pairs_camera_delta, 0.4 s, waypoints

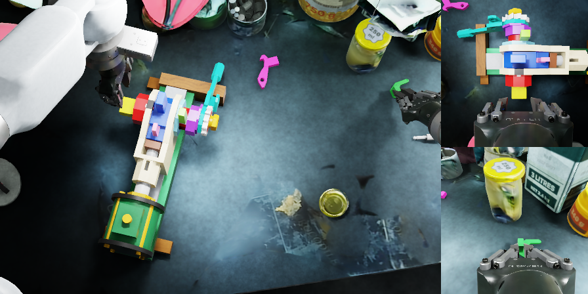R 380 -120 1356, -25 -41 88, 93 -34 11, 10. L -182 -98 1189, 2 33 94, -23 92 -32, 43. Camera 1278, 0 -31 -95

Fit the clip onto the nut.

R: position x=+0 y=-18 z=-54 rotation rx=+0.1 ry=+0.0 rz=+0.0 grip=-10 | L: position x=+0 y=+0 z=+0 rotation rx=+0.0 ry=-0.1 rz=+0.0 grip=-1
